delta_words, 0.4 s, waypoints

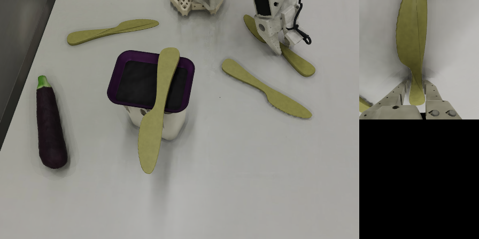R 187 481 378, 35 91 -24, 78 -14 61, 17. Camera 495, -1 90 43, 100 1 0

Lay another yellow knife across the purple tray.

R left 1 up 16 near 2 tipaway 2 tipleft 3 close 17
